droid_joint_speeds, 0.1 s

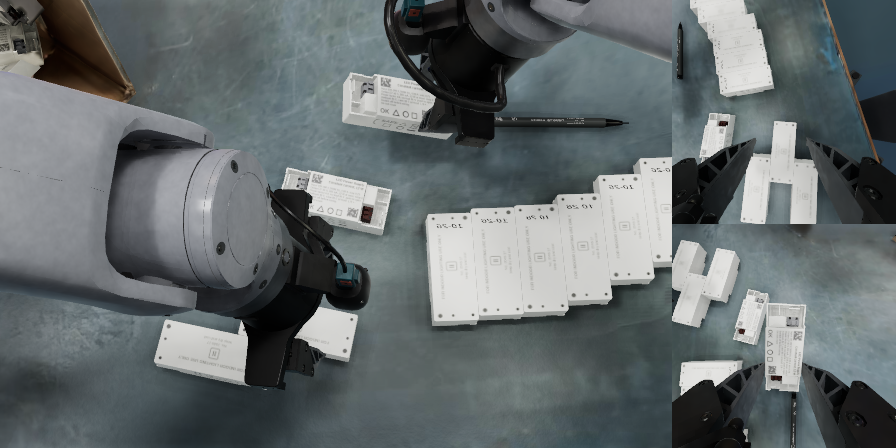R joints 5 -66 -45 -71 61 14 41, 461 -80 81, -2 32 -95, 100 1 -2, 37. L joints -9 -64 47 -113 -68 27 -6, 284 10 76, 0 -33 -95, -99 13 -5, 60. Camera 109 -6 857, 30 0 -95, 0 -100 0

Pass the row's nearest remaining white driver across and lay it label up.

[-0.04, -0.32, -0.06, 0.22, -0.01, 0.25, 0.07, 0.69, 0.00, -0.24, -0.03, 0.06, -0.10, 0.29, 0.06, 0.24]
